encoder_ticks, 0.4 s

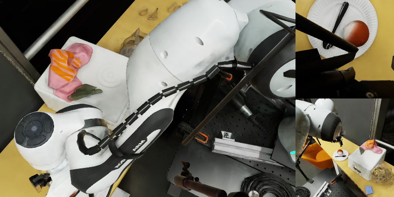R joints 16 54 25 -84 -26 143 65, 606 459 193, 10 17 -98, 27 94 19, 88. Camera 333 414 945, 19 -36 -91, -88 -47 0
2225,2667,2336,1096,1751,3679,2790,88

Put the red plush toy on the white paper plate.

2215,2664,2350,1094,1767,3669,2779,88
